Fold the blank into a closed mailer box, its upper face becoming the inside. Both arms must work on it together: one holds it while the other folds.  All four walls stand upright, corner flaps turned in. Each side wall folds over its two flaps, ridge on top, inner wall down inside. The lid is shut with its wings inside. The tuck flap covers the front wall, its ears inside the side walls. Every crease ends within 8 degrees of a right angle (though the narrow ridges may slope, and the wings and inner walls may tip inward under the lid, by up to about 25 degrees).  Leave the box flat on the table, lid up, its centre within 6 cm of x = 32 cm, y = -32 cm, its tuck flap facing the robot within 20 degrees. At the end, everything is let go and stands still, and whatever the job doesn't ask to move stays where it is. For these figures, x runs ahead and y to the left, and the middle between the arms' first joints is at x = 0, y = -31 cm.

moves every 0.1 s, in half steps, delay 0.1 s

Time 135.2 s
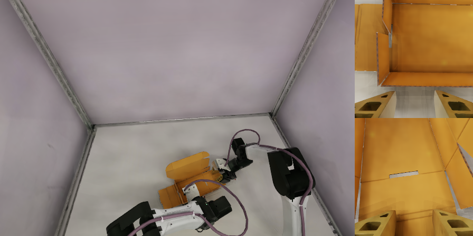C548 R539719352425564483478500597032 L509713320483582554593495537033

R509524490499496490500 L490524495495500510500
R508524492499498490500 L492522496496500508500
R508526492499498490500 L494514496496500506500
R508526492499498490500 L496506498
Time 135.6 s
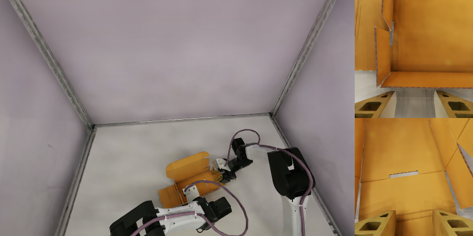C548 R539719352425564483478500597032 L509716319480582553593499537033

R509526490499496490500
R508526492499496490500
R508524492499496490500
R509526490499498490500
R508526492499498490500
R508524492499498490500
R508526492499496490500
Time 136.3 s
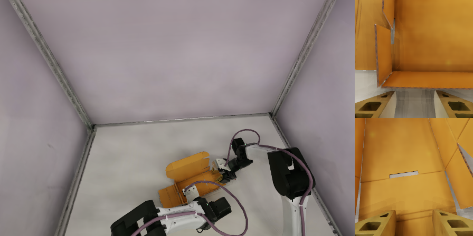C548 R539719352425564483478500597032 L508716319479583552593500537033

R508526492499496490500
R508526492499496490500
R508524492499498490500 L502496502
R508526492499498488500 L502496502
R508526492499496488500 L502496502
R508526492499496490500 L504496500
R508526492499496490500 L502496504
R508524492499498488500 L502496506
R508524492499498488500 L500498508
R508526492499496488500 L499498510
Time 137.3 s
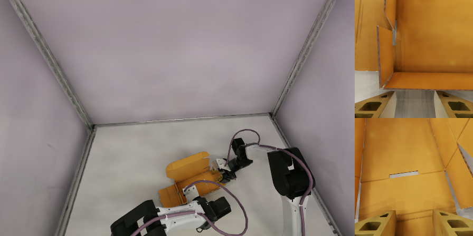C548 R539719352425564483478500597032 L507716319479583552593501537033

R508526492499496490500 L499498510
R508526492499496490500 L501496512
R508524492499498488500 L501496512
R508524492499498488500 L503496512
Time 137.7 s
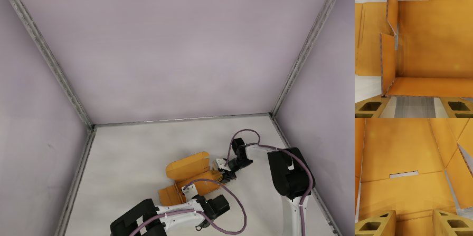C548 R539719352425564483478500597032 L507716320478583551593502537033

R508526492499496490500 L505496510
R508526492499496488500 L507496510
R508526492499496488500 L507496510
R508524492499498488500 L507496510504502494500
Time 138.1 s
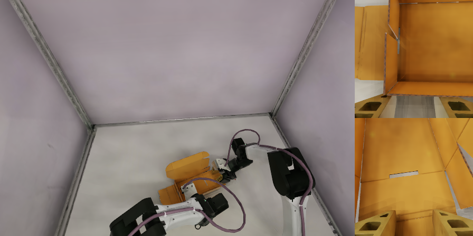C548 R539719352425564483478500597032 L506716321477583551593503537033

R508524492499498488500 L509496511504500494500
R508526492499496490500 L509496511504500494500
R508524492499496490500 L509496511504500494500
R509526490499496488500 L509496511504500494500
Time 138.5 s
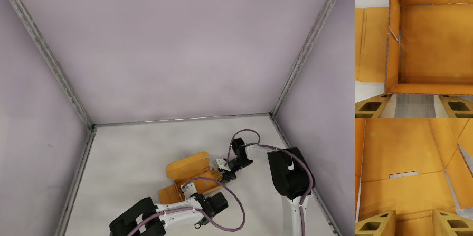C548 R539719352425564483478500597032 L505716322477583551593503537033

R508526492499498488500 L512496509504500494500
R508524492499498490500 L512496509504500494500
R508526492499496490500 L512496509504500494500
R508526492499496488500 L512496507504500494500
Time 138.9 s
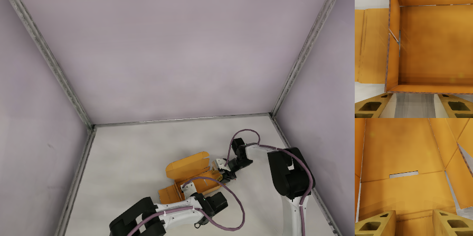C548 R539719352425564483478500597032 L505716322477583551593503537033

R508524492499496490500 L510496507504500494500
R508524492499498488500 L506498504
R508524492499498488500 L504498502
R508526492499496490500
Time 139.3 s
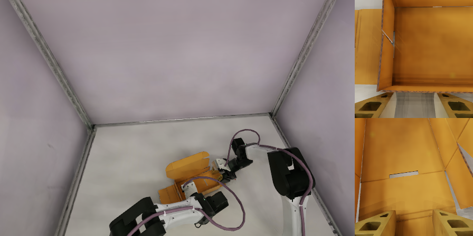C548 R539719352425564483478500597032 L507716323479583552593500537033

R508526492499496490500
R508524492499496488500 L496498498
R508524492499498488500 L496498498
R508524492499498488500 L496498498
R508526492499496490500
R508526492499496490500
R508524492499496488500
R508524492499498488500
R508526492499498488500 L498498494
R508524492499496490500 L501498490
R508526492499496490500 L503498486
R508526492499496488500 L501496484
R508524492499498488500 L482488465500500502512
R508524492499498488500 L461480446500500502512
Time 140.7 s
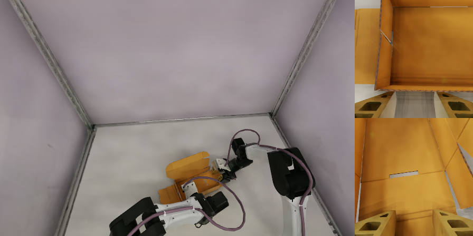C548 R539719352425564483478500597032 L507716323480583552593499537035

R508524492499496490500 L433478444500498502507
R509526490499496488500 L420476454
R508524492499496488500 L437484473
R508524492499498488500 L437490477502498494500
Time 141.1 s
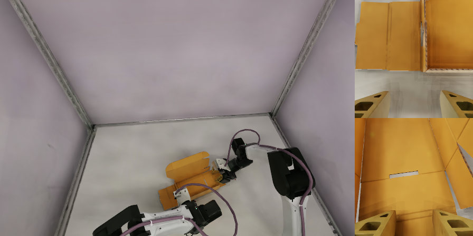C548 R539719352425564483478500597032 L498714315480583552593501536044

R508524492499498488500 L433492478505498490500
R509526490499496488500 L443494481505500490500
R508524492499496490500 L451492513507500486500
R508524492499496490500 L456498538507502484500
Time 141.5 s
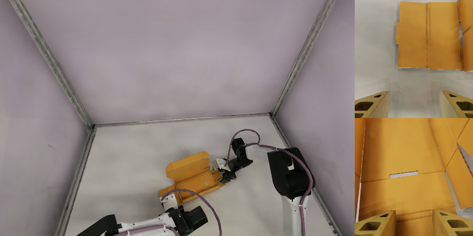C548 R539719352425564483478500597032 L486713311481583553593498537044

R508526492499498488500 L459502558505502486500
R508526492499498488500 L477502561503506486500
R508524492499496488500 L501502558503512484500
R508526492499496488500 L510502541503512486500
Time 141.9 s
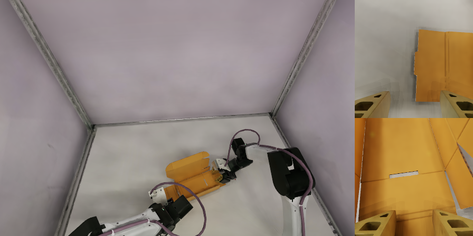C548 R539719352425564483478500597032 L477713319482582555591493540044

R508524492499496490500 L512508531501512488500
R508524492499496488500 L515510527503510490500
R508524492499498488500 L511514525501508490500
R508526492499498488500 L509518521500506492500
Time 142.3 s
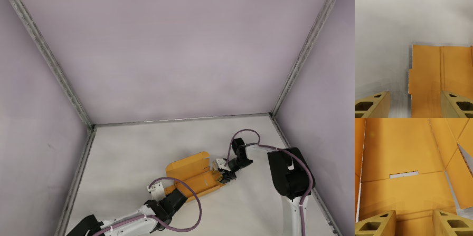C548 R539719352425564483478500597032 L476713324486581556592490537044

R508526492499496488500 L507520518498506494500
R508526492499496488500 L507522516496506494500
R508524492499496490500 L505524514496506494500
R508524492499496488500 L507524514496506494500
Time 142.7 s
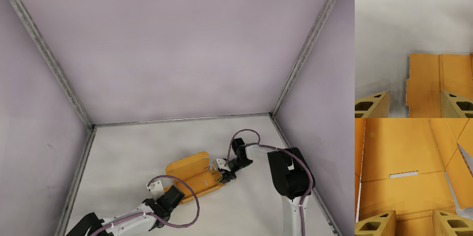C548 R539719352425564483478500597032 L475714327488581557592488537044

R508526492499498488500 L510520509496506496500
R508526492499498488500 L512516507498504496500
R508526492499496488500 L512512503498504496500
R508526492499496488500 L510512503498504496500
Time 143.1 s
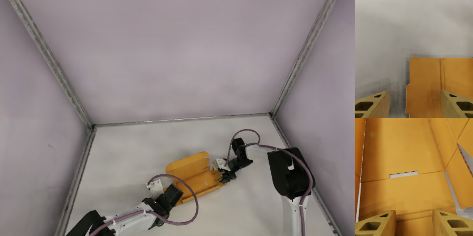C548 R539719352425564483478500597032 L475716328488581557593488536044

R508526492499496488500 L510512501496504496500
R508524492499496488500 L508514500496504496500
R508524492499498488500 L506512500
R508524492499498488500 L504508500
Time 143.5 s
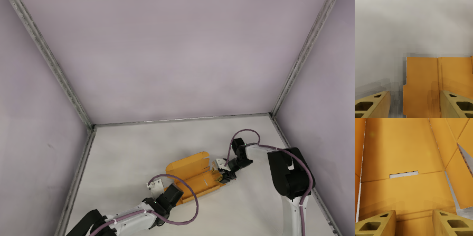C548 R539719352425564483478500597032 L476716328490581557593487535044

R508526492499496488500 L504504500
R508524492499496490500
R508524492499496488500
R508526492499498488500
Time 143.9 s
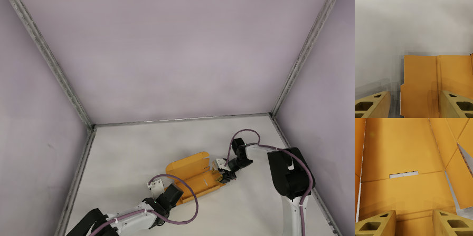C548 R539719352425564483478500597032 L477717328491582556593486534044

R508526492499498488500
R508526492499496488500
R508524492499496488500 L502504498
R508524492499496488500 L504508498
R509526490499496488500 L504514498
R508526492499496488500 L504516498
R508526492499498488500 L502516500
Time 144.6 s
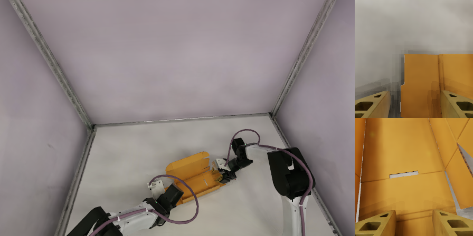C548 R539719352425564483478500597032 L476719328491583556593487534044

R508526492499498488500 L504510502
R508526492499496488500 L502508500
R508526492499496488500 L502508496
R508524492499496488500 L500508494
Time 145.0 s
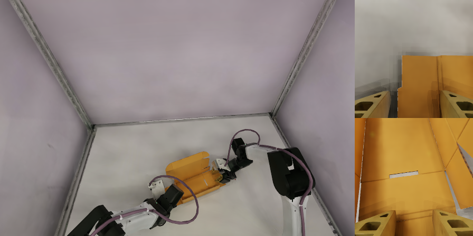C548 R539719352425564483478500597032 L477720329491582557593486534044

R508526492499496488500 L500508492
R508524492499496488500 L500508494
R508524492499498488500 L498508494
R508526492499498488500 L496508494
R508526492499496488500 L496508494
R508524492499496488500 L496508494
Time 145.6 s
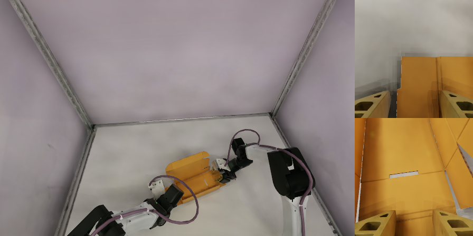C548 R539719352425564483478500597032 L477720329491581558593486534044

R508524492499496488500 L496508494
R508524492499496488500 L498508492
R508524492499496488500 L498508492
R508526492499498488500 L496508494
R508524492499498488500 L506506494
R508526492499496488500 L516504497
R509526490499496488500 L524504499
R508524492499496488500 L528504502
R508526492499496488500 L524502499494498498500
R508524492499496488500 L520502495492500500500
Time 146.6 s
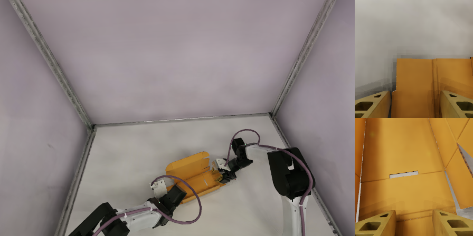C548 R539719352425564483478500597032 L478720330488580559593488535044

R508524492499498488500 L518500493490500505500
R508526492499498488500 L518498493487500511500
R508526492499496488500 L518496493485500515500
R509526490499496488500 L516494493485500517500
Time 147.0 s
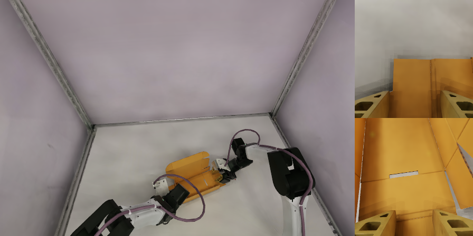C548 R539719352425564483478500597032 L479720331484581557593494536044

R508524492499496488500 L511490491485500519500
R508524492499496488500 L509488490487500519500
R508526492499496488500 L509484490491502514500
R508526492499496488500 L509480490494502508500
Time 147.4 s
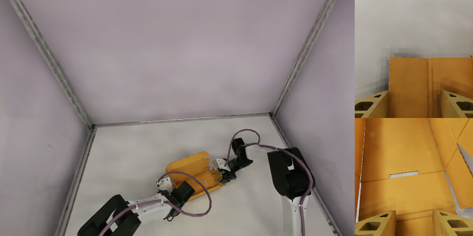C548 R539719352425564483478500597032 L480720331476582552593503536044

R508524492499498488500 L510476493498502498500
R509526490499498488500 L510470495500502494500
R508526492499496488500 L508470494500502494500
R508526492499496488500 L508470494500502494500
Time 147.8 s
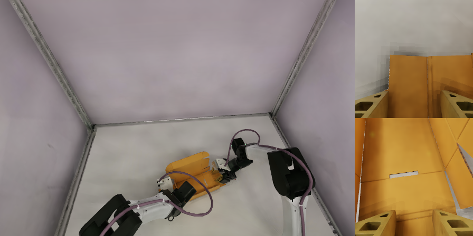C548 R539719352425564483478500597032 L480720330475582551593506536044

R508524492499496488500 L508472496
R508524492499496488500 L508470496
R508524492499496488500 L508470496
R508524492499498488500 L506474498
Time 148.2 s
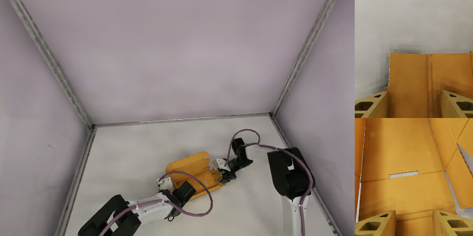C548 R539719352425564483478500597032 L480719330476583551593505535044

R508524492499498488500 L506482502
R509526490499496488500 L504490502
R508526492499496488500 L504494504
R508524492499496490500 L506494506
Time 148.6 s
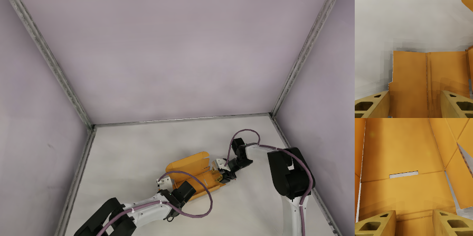C548 R539719352425564483478500597032 L480717329477583551594504535044

R508526492499496488500 L506494508
R508524492499498488500 L504496506
R508524492499496488500 L500498504
R508526492499496488500
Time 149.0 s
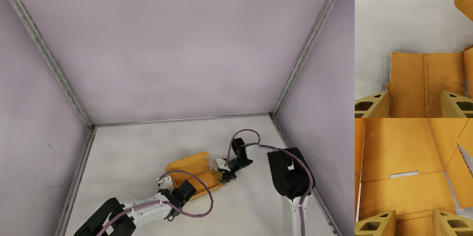C548 R539719352425564483478500597032 L481716329478583551594504535044

R508526492499496488500
R508524492499496488500 L482500497
R508524492499498488500 L464500490
R508524492499498488500 L465500488503500486492
R508526492499496488500 L471504486504502472492
R508524492499496488500 L484506493504504458495
R508526492499496488500 L498506498507508450500
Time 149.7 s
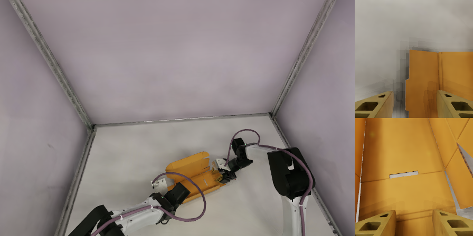C548 R539719352425564483478500597032 L477715327481583552593499536037

R508524492499496488500 L508504500507510446500
R508526492499496488500 L512502501509512444500
R508526492499498488500 L516500503509512444500
R508524492499498488500 L520498501511514445500
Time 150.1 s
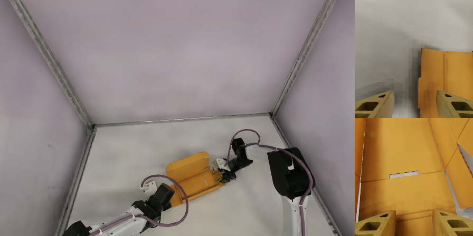C548 R539719352425564483478500597032 L474715325503584554589473537037

R509526490499496488500 L522494503511514443500
R508524492499496488500 L522490503513514441500
R508526492499496488500 L522486503515516441500
R508526492499496488500 L524482503517516441500
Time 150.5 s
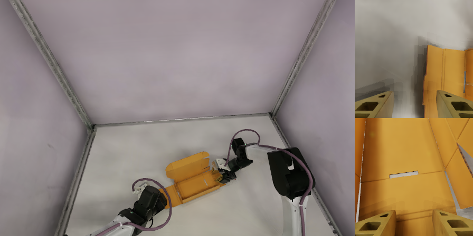C548 R539719352425564483478500597032 L472716324523580556579452537037

R508524492499496488500 L530488506516516455500
R508524492499498488500 L534490510516516469500
R508524492499498488500 L533492512515514481500
R508526492499496488500 L522504509511510487500
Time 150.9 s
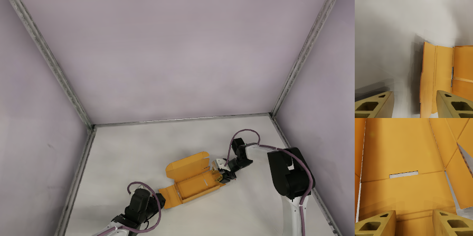C548 R539719352425564483478500597032 L474716324538572558571437532037

R508524492499496488500 L512506503509508490500
R508526492499496488500 L508504498506506492500
R508526492499496488500 L508500498506506492500
R508526492499496488500 L508500498504506494500
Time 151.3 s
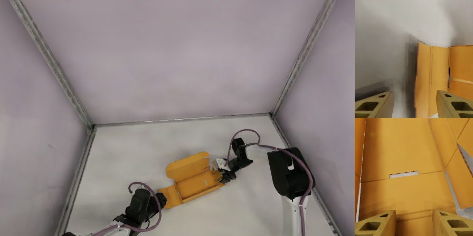C548 R539719352425564483478500597032 L475717325540570559569435530037

R508526492499498488500 L516502501504506494500
R508524492499498488500 L522502503504506494500
R508526492499496488500 L524502505504504494500
R508526492499496488500 L522500505502504494500
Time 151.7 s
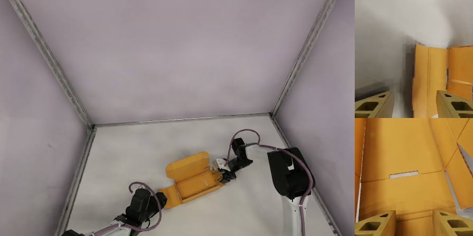C548 R539719352425564483478500597032 L476717326541569559569434529036

R508524492499496488500 L522502505502502496490
R508524492499496488500 L522504507502502498490
R508526492499496488500 L525504511502502498494
R508524492499498488500 L519500513
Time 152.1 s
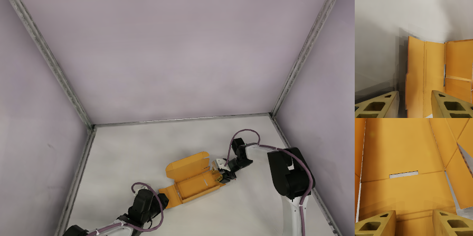C548 R539719352425564483478500597032 L479717325543569558569433528027

R508524492499498488500 L509500511502498498484
R508526492499496488500 L504502508502498500484
R508524492499496488500 L504500508504498500481
R508524492499496488500 L504500508504500500489
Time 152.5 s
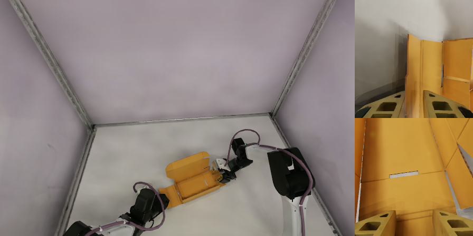C548 R539719352425563483478500597032 L480718326544569558568433529007

R508526492499496488500 L502500508
R508526492499498488500 L496504504
R510524493499498488500 L496504504
R510524493499496488500 L496504504
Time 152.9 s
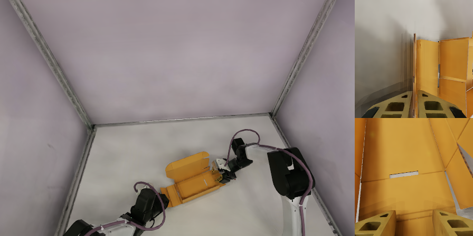C548 R538719352425563483477500597032 L481717326545568559568432527001

R510526493499496488500 L496502504
R510526493499496488500 L496502504
R508524492499498488500 L496502502
R510526493499498488500 L496502502
R510526493499498488500 L496502502
R508526492499496488500 L496502502
R510526493499496488500 L498502502
R510524493499496488500 L498502502
R510524493499498488500 L496502502
R510526493499498488500 L496502502
R510524493499498488500 L496502502
R510526493499496488500 L500496502499496514500
R510526493499496488500 L502490504496494528500
R510524493499496488500 L502482504496490540500
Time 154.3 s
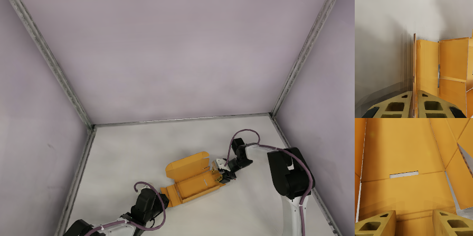C548 R538719352425563483478500597032 L481717327543569559569433528001

R508524492499498488500 L504476504496490546500
R508526492499496488500 L506468504496490546500
R508526492499496488500 L510462507498490544500
R508526492499496488500 L513456511500490542500
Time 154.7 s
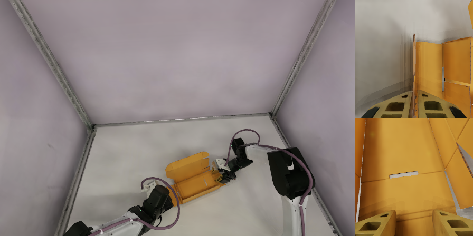C548 R538719352425563483478500597032 L482715327523579557582453532001

R510526493499498488500 L517456513502492542500
R510526493499498488500 L523454515504494542500
R508526492499496488500 L529456518504494542500
R508526492499496488500 L533458520502496540500
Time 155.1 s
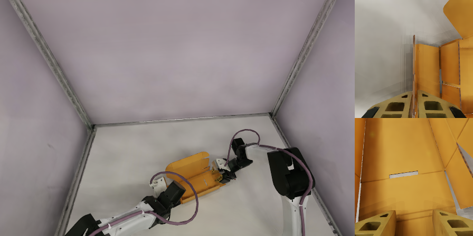C548 R538719352425563483478500597032 L484711328500584555590476535001

R508526492499496488500 L539460520498498536500
R510526493499498488500 L541464522498498532500
R510526493499498488500 L539472520496500530500
R508526492499496488500 L521486511497498524500
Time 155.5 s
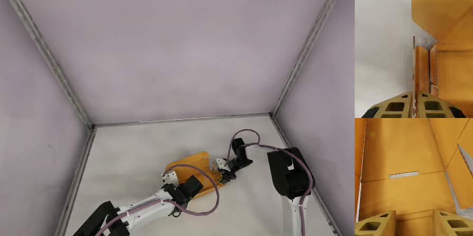C548 R538719352425563483478500597032 L489707330484584552593495536001

R511526491499496488500 L496494500494498534500
R510526493499496488500 L496494498492498532500
R511526491499498488500 L500494500492498534500
R508526492499498488500 L502494500492498534500
